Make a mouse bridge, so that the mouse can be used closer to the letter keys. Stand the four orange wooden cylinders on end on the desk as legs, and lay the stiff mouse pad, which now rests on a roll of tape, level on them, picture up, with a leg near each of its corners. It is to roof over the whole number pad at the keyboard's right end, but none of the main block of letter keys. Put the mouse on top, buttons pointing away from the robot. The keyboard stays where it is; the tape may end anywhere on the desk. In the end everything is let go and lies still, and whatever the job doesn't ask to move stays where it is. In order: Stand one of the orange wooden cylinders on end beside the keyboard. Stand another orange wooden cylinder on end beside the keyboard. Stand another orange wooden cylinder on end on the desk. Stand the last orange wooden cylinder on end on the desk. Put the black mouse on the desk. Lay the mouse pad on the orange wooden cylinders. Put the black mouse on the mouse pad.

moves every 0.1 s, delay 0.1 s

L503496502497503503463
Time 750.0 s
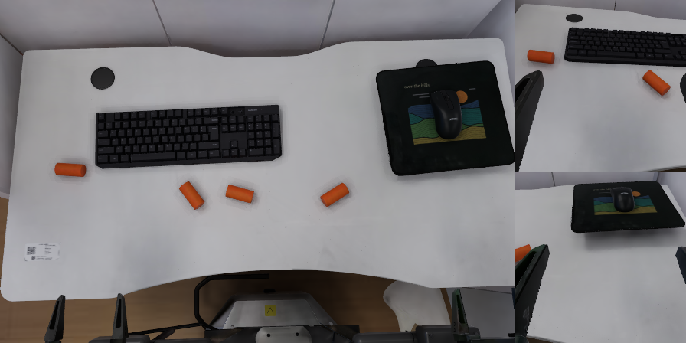C578 R594678237498512599600501502092 L429678235499513599600496502086

L506492503494505506463
L514485510488512512476
L519481515484516516494
L525480526479523519500
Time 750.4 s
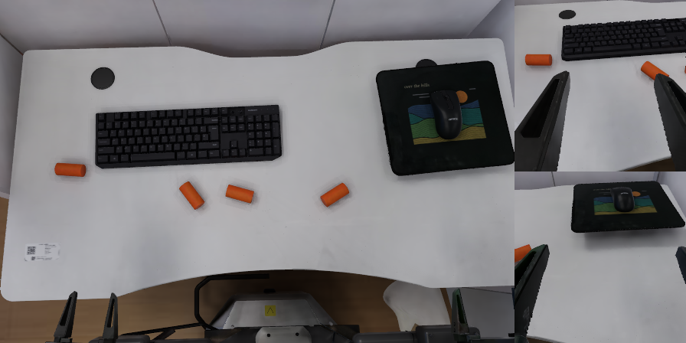C578 R594678237498512599600501502092 L435672238512527595598513484056

L527482534477526521500
L536489542476532520500
L536495548476533519500
L536506554477533517500
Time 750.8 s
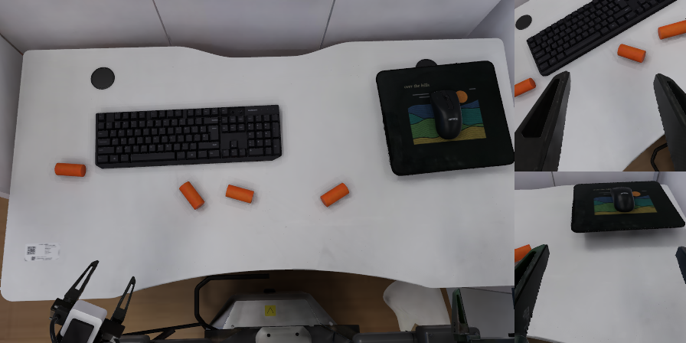C578 R594678237498512599600501502092 L446666251535554577578528445056

L539513558478536515500
L544526559479538512500
L548536560480539510500
L550549556481540507500
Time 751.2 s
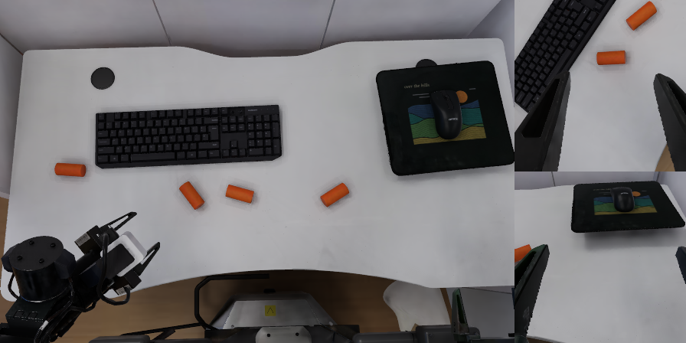C578 R594678237498512599600501502092 L457668266550570551549526417056

L552559552482540505500
L551569545483538501500
L550577539483536499500
L547583529484532497500
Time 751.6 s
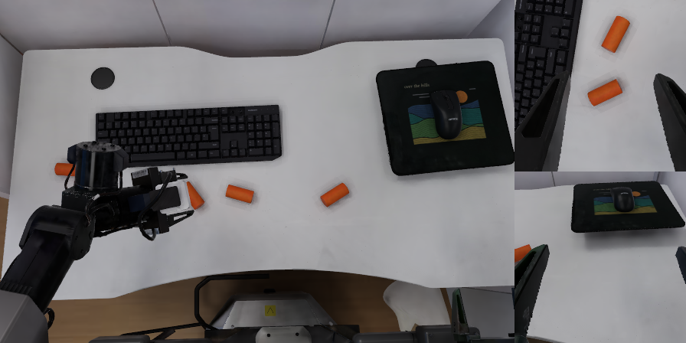C578 R594678237498512599600501502092 L474686282564575512503513401056

L544585521485529496500
L535578511487523496500
L526568504490517497500
L515548500493509499500
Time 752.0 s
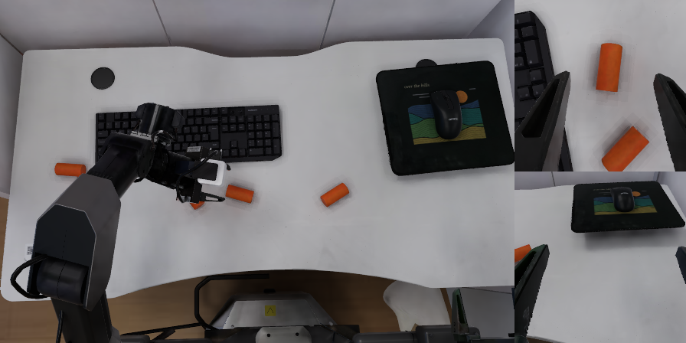C578 R594678237498512599600501502092 L485710286568572485476502403056

L508530499496504500500
L504514499
L503505500
L502501500
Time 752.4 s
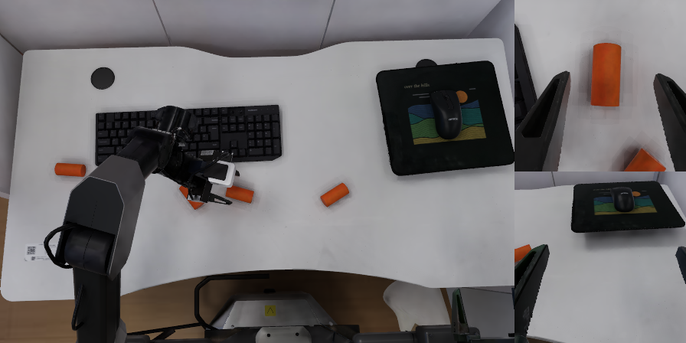C578 R594678237498512599600501502092 L486715286568571481474499403056

hold
hold
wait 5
L501508500
L502516499
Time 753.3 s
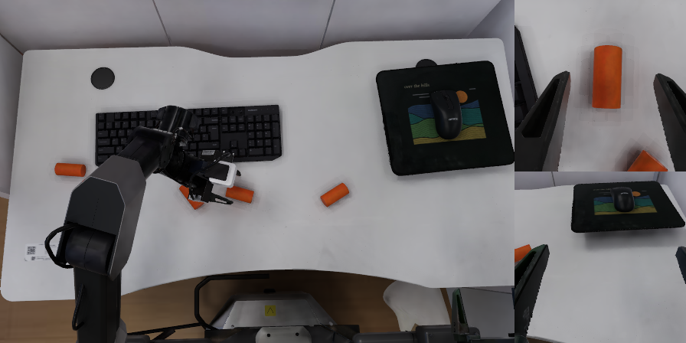C578 R594678237498512599600501502092 L487716287568571483474502403056

L503528497499501500500
L503537495
L502536495
L501532494497501501500
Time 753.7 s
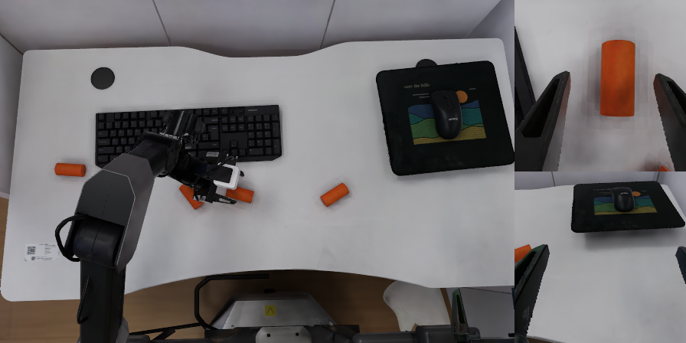C578 R594678237498512599600501502092 L488726287568571482473502404056

L501523495
L500517496
L500510497498500500460
L499506497499500500460
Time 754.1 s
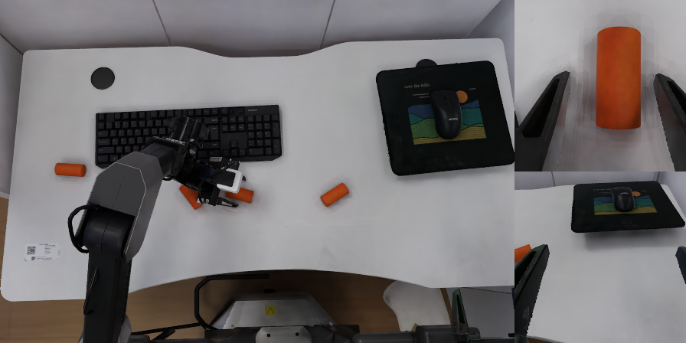C578 R594678237498512599600501502092 L489732286568571481472501404035

L499503498499500500472
L499502498499500500486
L499502499499500501486
L499502498499500501486
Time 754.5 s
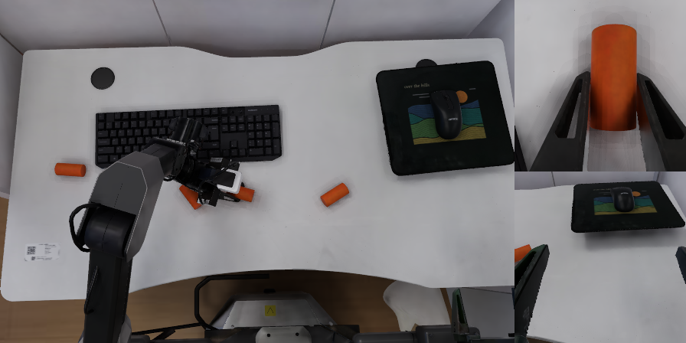C578 R594678237498512599600501502092 L489732286568571481472501404028

L499502498
L499502499
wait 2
L500493500
L500485500501500501490
L501476504511506507490
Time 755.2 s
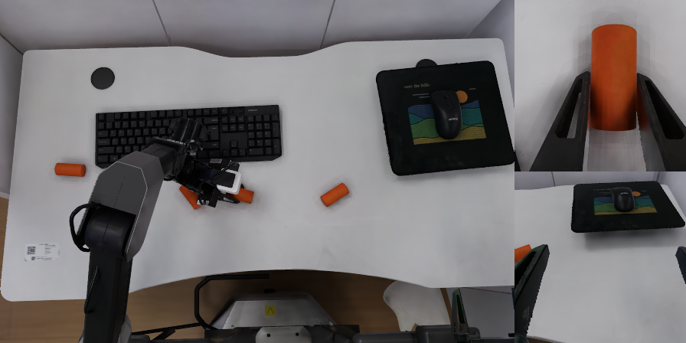C578 R594678237498512599600501502092 L488732285565573479471499404028

L503467508520512512490
L508465510526517516490
L509470512530520519490
L510476511531522520490
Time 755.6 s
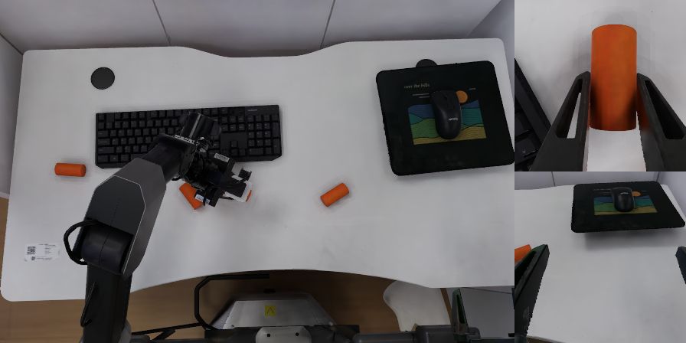C578 R594678237498512599600501502092 L487725288542590492451515414028

L511480510530522521490
L512483510530521521490
L512486509529520522490
L510490507527518522490
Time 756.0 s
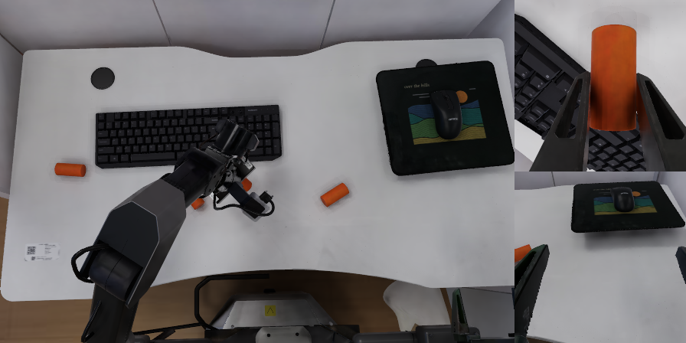C578 R594678237498512599600501502092 L488720294510597523422522442028

L511493506526516521490
L510497505523513520490
L510500503521512519490
L508505504517509516490
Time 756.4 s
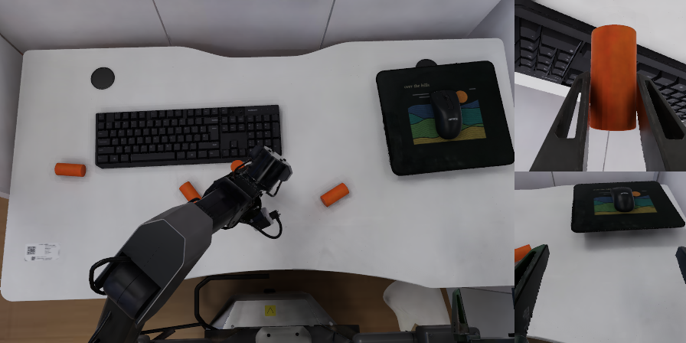C578 R594678237498512599600501502092 L490719299486581558407509465028

L507512501514506514490
L505517501509504509490
L504522499505503505490
L501518499502501503490
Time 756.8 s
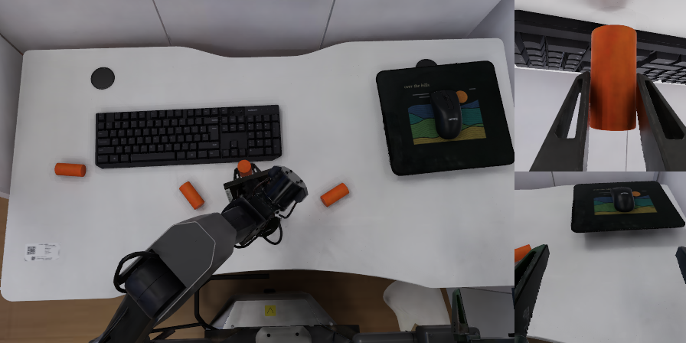C578 R594678237498512599600501502092 L492725299480571567404501471028

L501514499
L502506500
L501502500
L501502499
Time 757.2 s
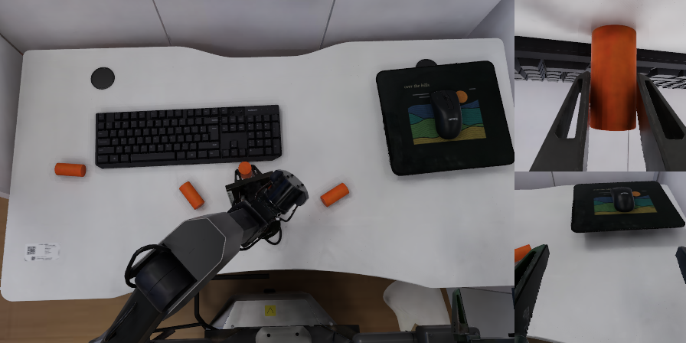C578 R594678237498512599600501502092 L492727300479570568405500470028

L501502499
L501502499
L501502499
L501502499
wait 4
L500501499500500500528
L500500498500500500528
L500493494501500501520
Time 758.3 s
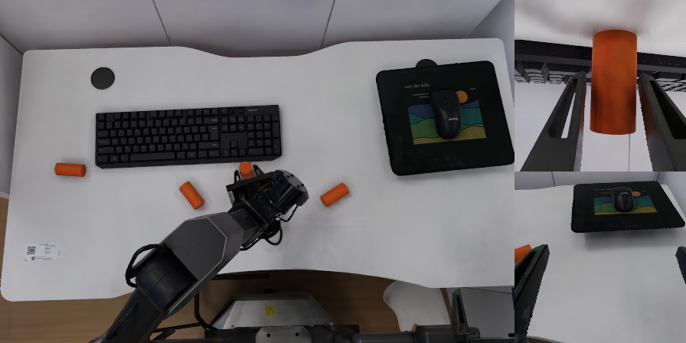C578 R594678237498512599600501502092 L492729298479571567404499471053

L503484491
L498471483501497498500
L491460477500494497500
L468458484499486496500
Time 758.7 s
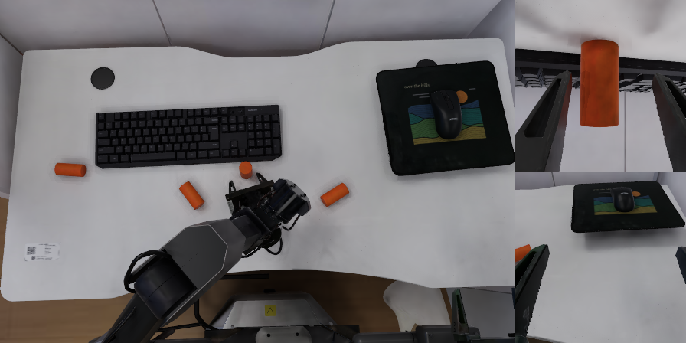C578 R594678237498512599600501502092 L490724291477574564406498467054

L449462493497480494500
L433472504496475495500
L427479510497473495500
L426485513497473495500
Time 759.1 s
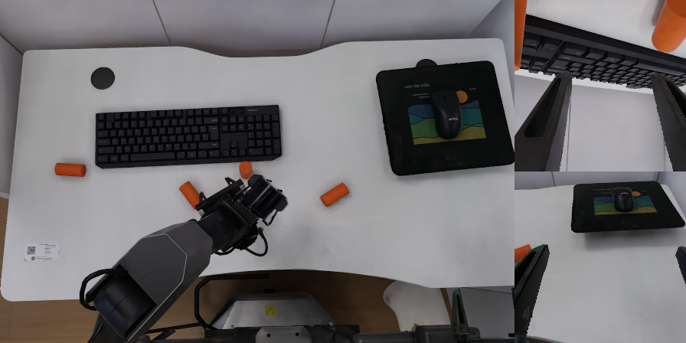C578 R594678237498512599600501502092 L469716289465580549419501441054

L424489514497472495500
L425491515498472495500
L425492516498471495500
L425494518499471495500
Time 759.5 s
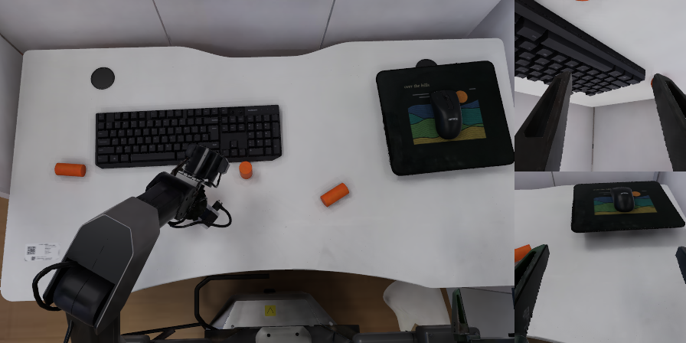C578 R594678237498512599600501502092 L439716292457587526448500414054

L425496519500471496500
L426500517500473496500
L429502516500474496500
L439503513500478498500
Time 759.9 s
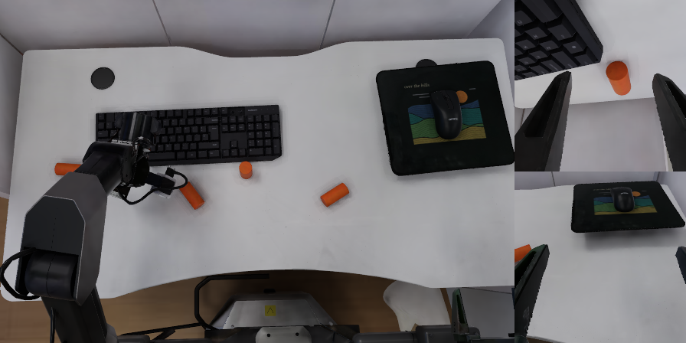C578 R594678237498512599600501502092 L417717296458590511476500403054

L449504511500482499500
L465505507500489500500
L476505505501494500500
L487501503
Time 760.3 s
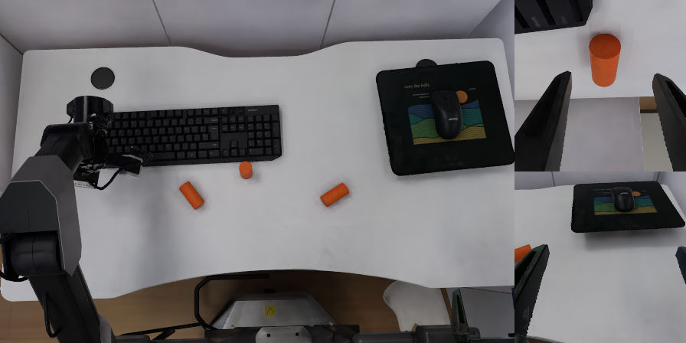C578 R594678237498512599600501502092 L403720298459591502493498400054

L493496504
L497494505
L497494504
L497494504
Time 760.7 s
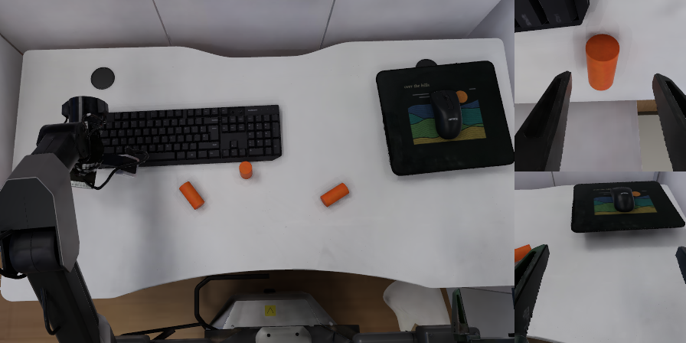C578 R594678237498512599600501502092 L402721298459591501493498400054

L497493504
L498494503
L499496501
L499498501
hold
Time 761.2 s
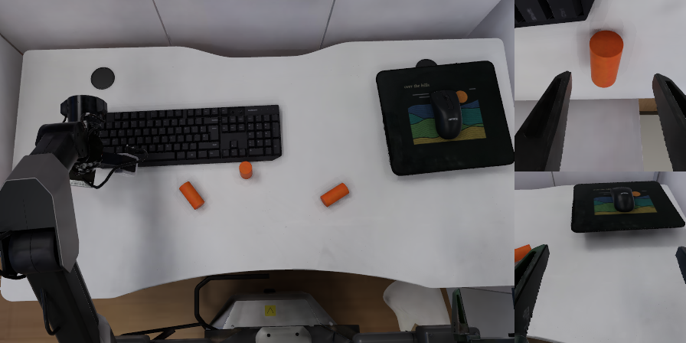C578 R594678237498512599600501502092 L402720299459591502493500400054

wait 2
L495506501
L490512501
L483520501
L478528498
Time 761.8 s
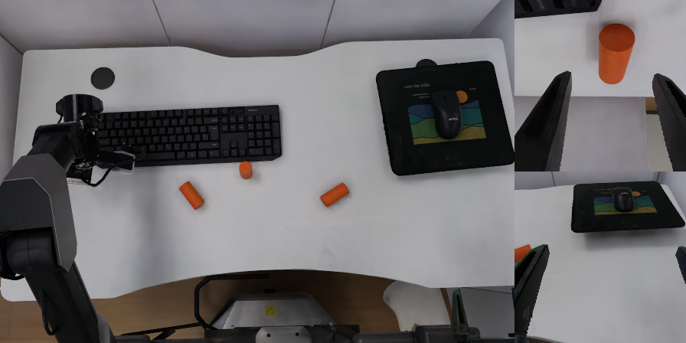C578 R594678237498512599600501502092 L397723301458590505492502400054

L479529497
L483526496
L489519497
L492515497
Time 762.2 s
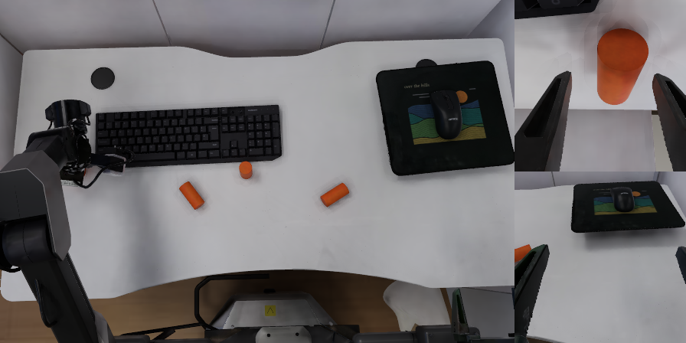C578 R594678237498512599600501502092 L391730301457590504493502400054

L496510497498499500460
L499506497498499500460
L501504498499500499473
L501503499500500499486
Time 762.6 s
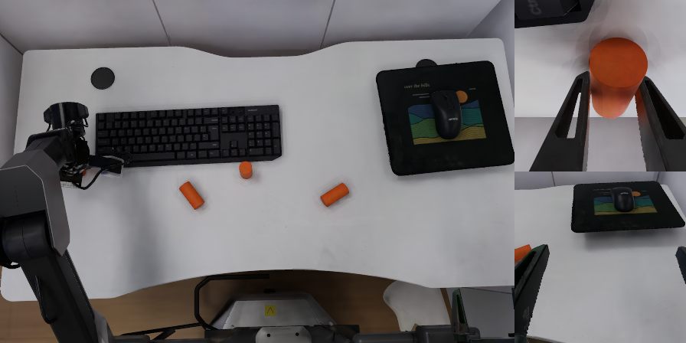C578 R594678237498512599600501502092 L390732301458590503494501400028

L501503498499500500486
L501502498499500500486
L501502499
L501502499
L500502499
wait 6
L501493500
L502485500501499500490
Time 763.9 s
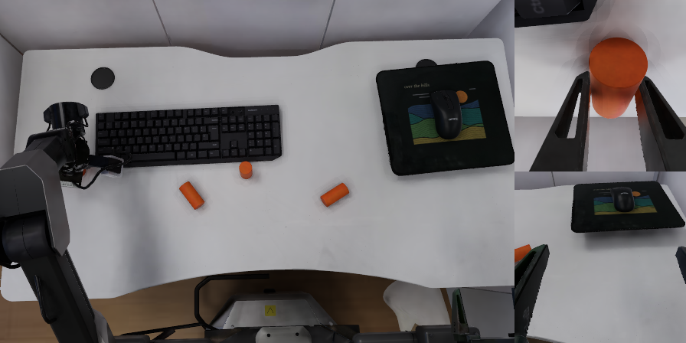C578 R594678237498512599600501502092 L391732300458591502494499400028

L514471507508495500490
L525460516516492500490
L543456527525490500490
L555460530530486498490
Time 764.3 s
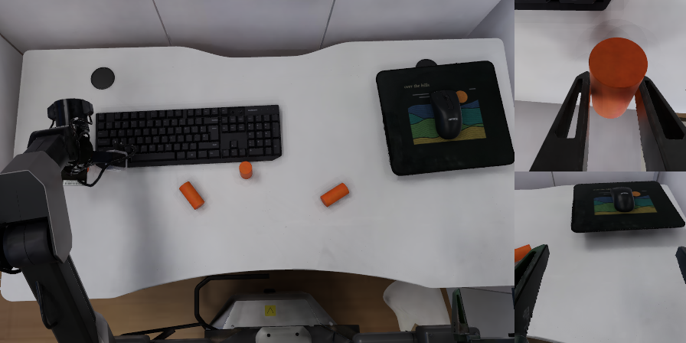C578 R594678237498512599600501502092 L401722305457589514511521403028

L562468530531486495490
L563473530531487493490
L564479530530487489490
L565482529530487487490
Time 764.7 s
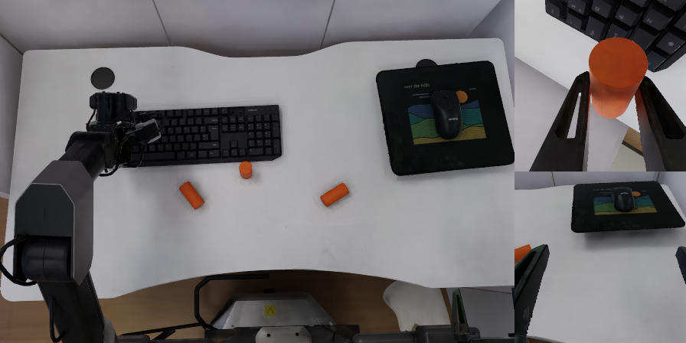C578 R594678237498512599600501502092 L420715316459584537534551421028

L564486528529487484490
L565489527529488482490
L564492527527489479490
L564497525526490477490
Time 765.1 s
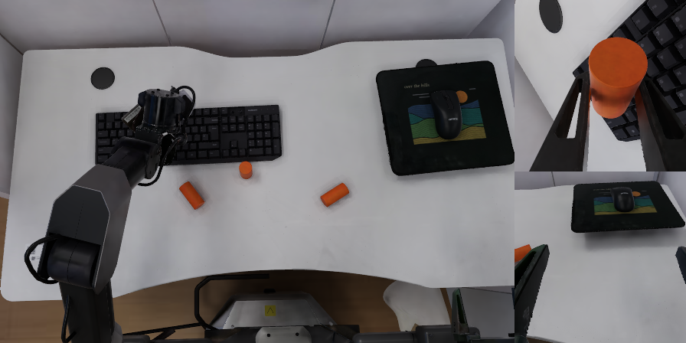C578 R594678237498512599600501502092 L444711327468572561563565457028

L563500525524490475490
L563503525523490473490
L561507525521492472490
L559508524519493471490
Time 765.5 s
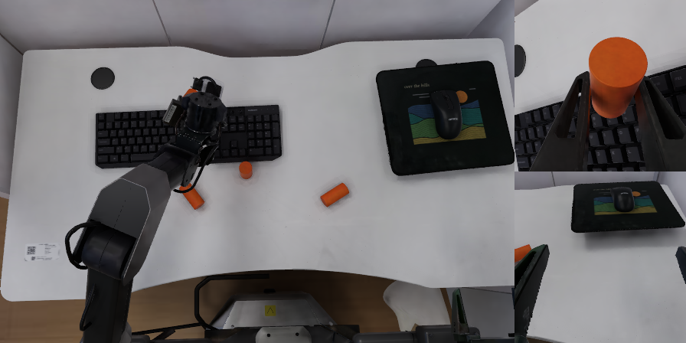C578 R594678237498512599600501502092 L466713338481558579589545488028

L552513521516495473490
L547515519514496476490
L538519515510497480490
L533521512508498483490
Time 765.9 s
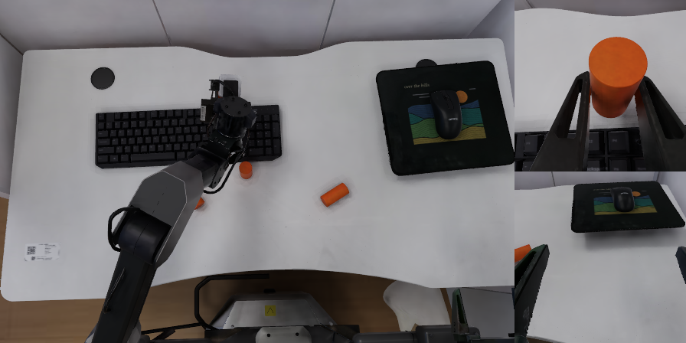C578 R594678237498512599600501502092 L485719346493546589600510503028

L522522508505499488490
L514521505503500493490
L507515503502500496490
L504508503502500498490
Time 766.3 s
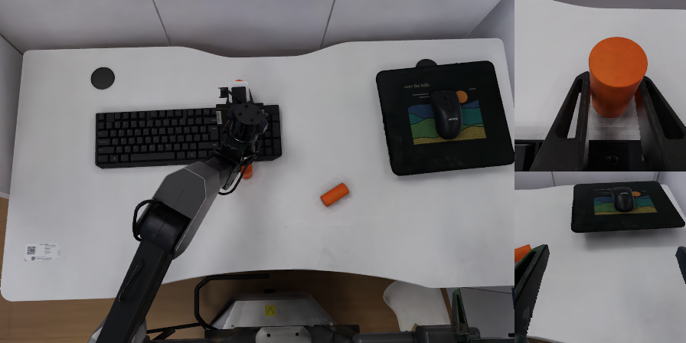C578 R594678237498512599600501502092 L489727348497542591600500504028

L503501501
hold
hold
hold
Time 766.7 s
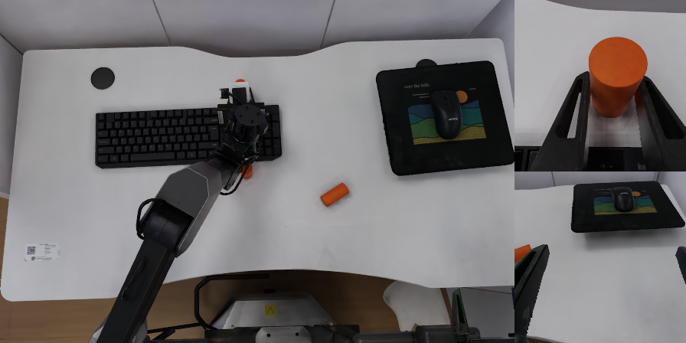C578 R594678237498512599600501502092 L490727349497541591600500504028

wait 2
R499493502499499501463 L501499499500500500528
R498485504497498501463 L501499499500500500528
R495470512494496502476 L500492495500500500520
R493461519493494503494 L499484492
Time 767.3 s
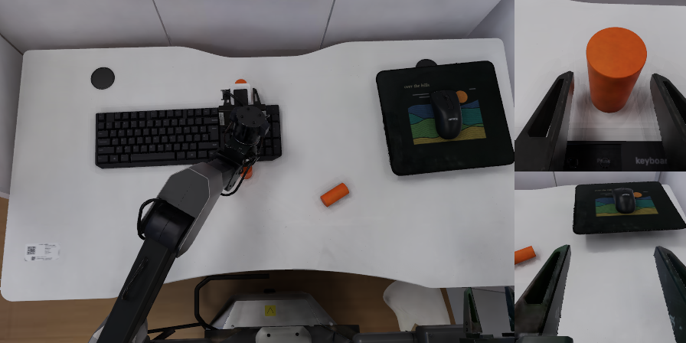C578 R593671240495517598600503504056 L490729346497544590600501503054

R487455532491491503500 L494471481500500499500
R482452540490489502500 L489459473500500499500
R476458549488490501500 L479450464499499500500
R472464552489491501500 L471444459499499500500
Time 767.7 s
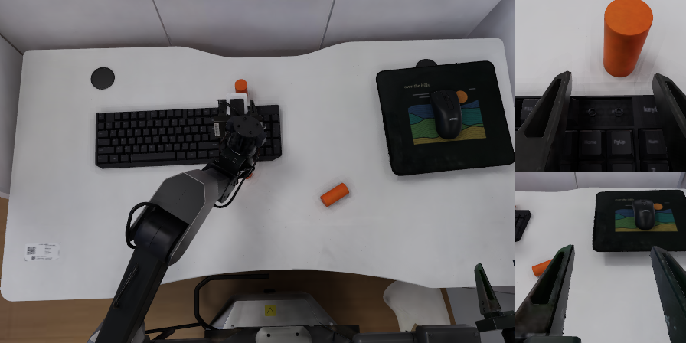C578 R587653255484529594599507515055 L484721333496549587600504502054

R458474554490488501500 L465443455498500500506
R459480555490491500500 L462443455498500499506
R452490552490491499500 L460445456498499499500
R450495551492492499500 L457448455497498499500
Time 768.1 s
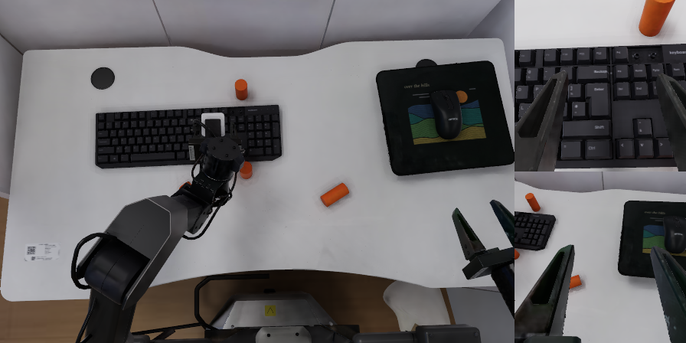C578 R573646273474539588597509524055 L473708316496555583600506501059

R444503546492491498500 L457450455498499498500
R442507543492492497500 L456450455498499498500
R439514538493492497500 L454451455499499498500
R438518534494493498500 L454451455500499497500
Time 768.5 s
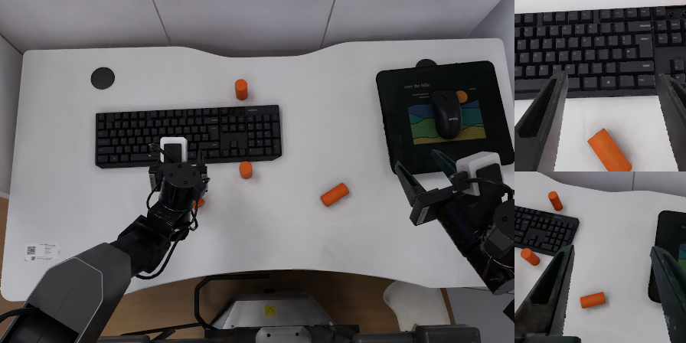C578 R548649291466549580593509534055 L456694295497563577600505499059

R436523528494493497500 L453453453500498497500
R435526524494493497500 L453453453500498497500
R435530517494493497500 L455455455501498497500
R435533513495493496500 L455456457502497497500
